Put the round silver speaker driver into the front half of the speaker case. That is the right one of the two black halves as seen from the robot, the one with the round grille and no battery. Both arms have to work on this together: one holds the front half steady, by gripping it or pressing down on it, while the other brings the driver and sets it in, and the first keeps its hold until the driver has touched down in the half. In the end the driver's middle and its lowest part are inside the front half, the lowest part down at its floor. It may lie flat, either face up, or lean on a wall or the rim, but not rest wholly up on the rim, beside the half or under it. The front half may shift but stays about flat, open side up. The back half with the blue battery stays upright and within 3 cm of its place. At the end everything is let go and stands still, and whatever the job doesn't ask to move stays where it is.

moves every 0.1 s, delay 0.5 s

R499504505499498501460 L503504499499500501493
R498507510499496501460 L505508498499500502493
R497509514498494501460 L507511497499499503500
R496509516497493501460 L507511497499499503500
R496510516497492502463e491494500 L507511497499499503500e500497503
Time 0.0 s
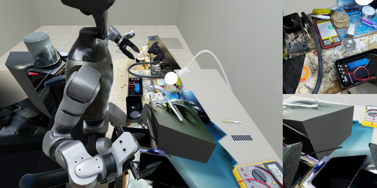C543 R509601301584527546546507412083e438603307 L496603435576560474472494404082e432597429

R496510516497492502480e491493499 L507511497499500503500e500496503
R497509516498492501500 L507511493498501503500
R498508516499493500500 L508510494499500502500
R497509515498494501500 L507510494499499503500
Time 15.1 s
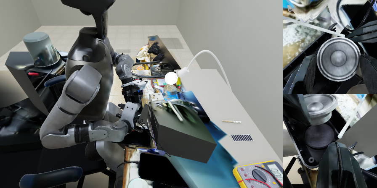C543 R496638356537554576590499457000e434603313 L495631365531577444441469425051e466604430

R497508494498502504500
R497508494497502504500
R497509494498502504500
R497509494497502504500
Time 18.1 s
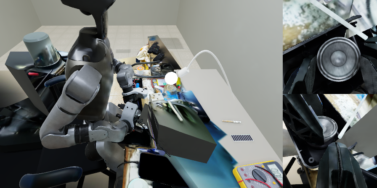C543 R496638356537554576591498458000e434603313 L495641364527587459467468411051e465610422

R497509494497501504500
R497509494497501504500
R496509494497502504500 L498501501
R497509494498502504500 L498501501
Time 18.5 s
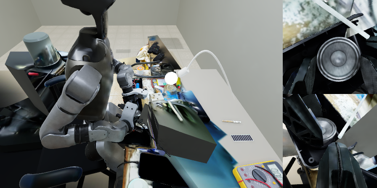C543 R496638356537554576590498457000e434603313 L495641364527587459467468411051e464610422

R497509494497502504500 L498501501
R496509494497501504500 L498501501
R496509494497501504500
R497509494497502504500
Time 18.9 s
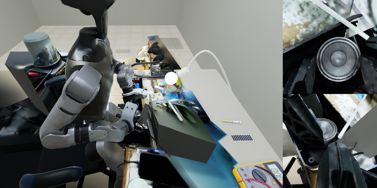C543 R496638356537554576590498457000e434603313 L495641364528587458467468411051e464610422

R497509494497502504500
R497509494498501504500
R496509494497501504500 L500501501501500500514
R496509494497501504500 L500500500501500500506
R497508494498501504500
R497509494498502504500 L502499501
R497509494497502504500 L502493501499503498500
R497508494498501504500 L501489501498507495500
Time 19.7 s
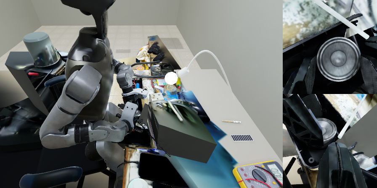C543 R496638356537554576590499457000e434603313 L494642364527587459467468411054e464610422

R497509494497501504500 L501488500497507495500
R498504497499501502500 L502485496495509494500
R500498499500501501500 L503483495495510493500
R500496500500500500500 L502485496496509493500
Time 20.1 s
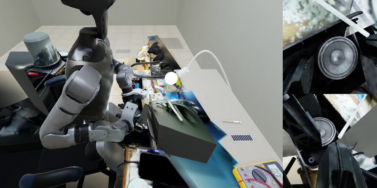C543 R496638356537554576590499457000e434603313 L494642364527587459467469411056e464610422

R500492500 L501482495494508494500
R500487500 L502480497493508493500
R500488501 L503483497494506494500
R500486499 L503482496494506494500
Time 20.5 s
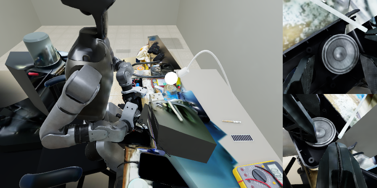C543 R496638356537554576590499457000e434603313 L494639366528585456456471415056e465607425

R500485496 L503481497494506493500
R501486497 L503484498495505494500
R501490499 L503489497496503496500
R500495501 L503494497497501498500
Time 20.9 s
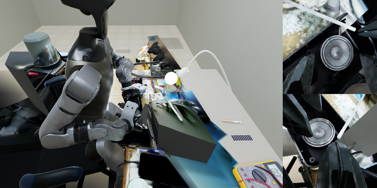C543 R496635355537555575590499456000e434603312 L494635366528582450447470421056e466605428

R500496501 L503495497
R500496502 L503495498
R500496502 L503495498
R500497502 L503496498
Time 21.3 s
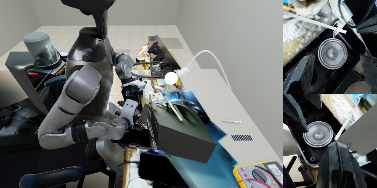C543 R496633354537556575590499456000e433602312 L494631366529578445441469425056e466603430

R500498501 L502497498
L501498499
hold
hold
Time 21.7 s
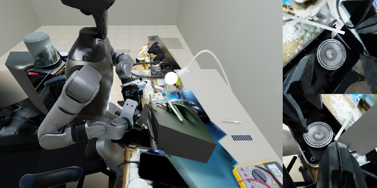C543 R496632354537555575590499456000e433602312 L494631366529578444441469426056e466603430

hold
hold
hold
hold
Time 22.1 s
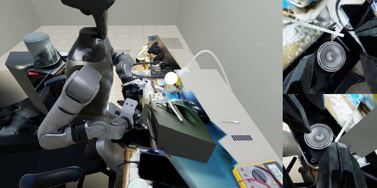C543 R496631354537554575590499457000e433602312 L495630365530577443440469426056e466603430

hold
hold
hold
hold
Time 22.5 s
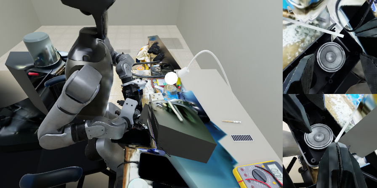C543 R496631354537554575590499457000e433602312 L495630365530577443440469426056e466603430

hold
hold
hold
hold
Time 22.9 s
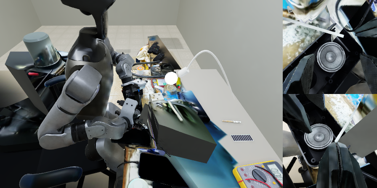C543 R496631354537554575590499457000e433602312 L495630365530577443440469426056e466603430

done
